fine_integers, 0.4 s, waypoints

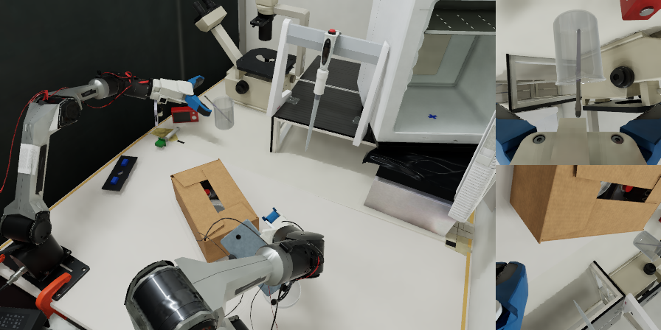R 293 -204 117, 55 46 -70, 10 79 60, 0. L 647 204 128, 63 -66 -41, 75 65 9, 5. Camera -208 -416 820, 63 35 -69, 48 -88 -1
29339,-20419,11707,3777,24673,7888,0,64677,20439,12761,8940,18168,-4534,461

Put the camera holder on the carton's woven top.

29354,-20435,11702,3780,24672,7879,0,61125,21753,25831,8903,18618,-4627,8
